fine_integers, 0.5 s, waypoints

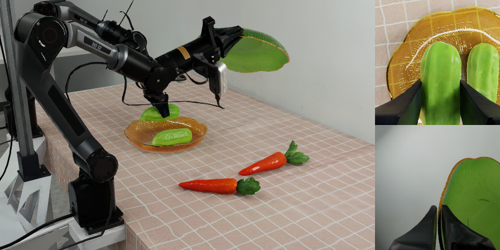R 352 -313 369, 94 -11 33, 35 35 -87, 5. L 343 23 87, 34 -5 -94, -17 -99 -1, 38. Camera -303 -1120 543, 51 78 -36, 84 -54 0
35193,-31321,36916,-6554,11332,-11095,527,34329,2265,8686,30584,-2643,5441,3844

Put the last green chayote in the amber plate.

35194,-31321,36912,-6546,11351,-11092,0,34115,2321,3453,30547,-2718,5431,0
